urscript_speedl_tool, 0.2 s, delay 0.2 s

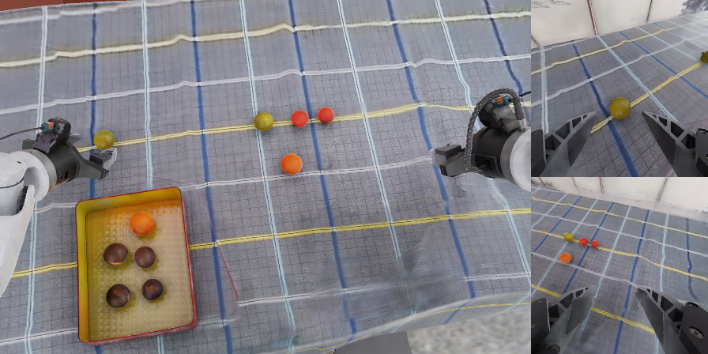R 292 729 367, -22 82 53, 92 0 38, 60. L -312 860 439, 27 70 66, 92 0 -38, 67. Camera 901, 0 92 40, 100 0 0

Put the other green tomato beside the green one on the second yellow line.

speedl(in_tool([0.000, 0.000, 0.000, 0.00, 0.00, 0.00]), a=5) # right
rq_move(59) # right
speedl(in_tool([0.000, -0.001, 0.042, -0.01, 0.02, 0.00]), a=5) # left
rq_move(100) # left
